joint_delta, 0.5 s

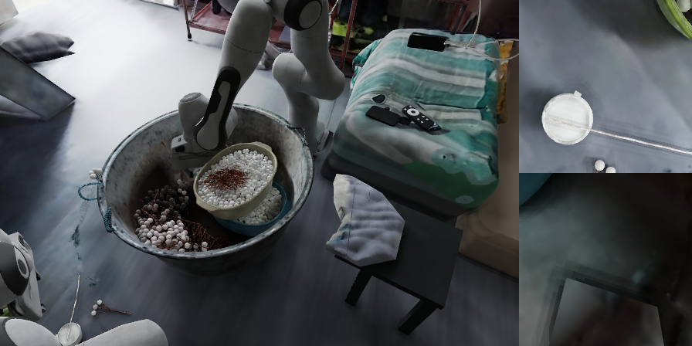R joints 0 9 -24 -152 50 157 -67, 216 -140 108, -16 19 -97, 80 60 -2, 76. L joints 50 -32 30 -167 21 134 -39, 306 432 218, -5 0 -100, 84 -55 -4, 77. Camera -321 485 1065, 29 -57 -77, -89 -46 0

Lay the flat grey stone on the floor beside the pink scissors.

R496544522522565509454502 L500500500500500500500501
